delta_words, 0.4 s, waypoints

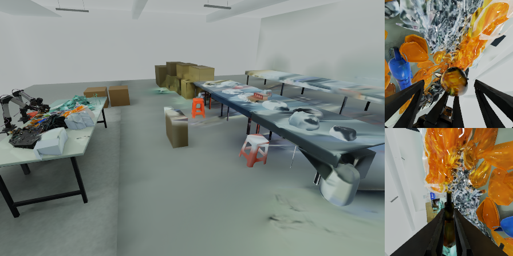R -2241 897 2737, 88 39 28, -34 92 -19, 15. L -2272 903 2795, 80 53 -28, 59 -77 22, 88. Camera 1052, 0 39 92, 100 0 0

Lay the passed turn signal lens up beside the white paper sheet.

R right 0 tipaway 0 close 15 L right 20 up 3 near 4 tipnear 1 ccw 1 tipright 2 open 1
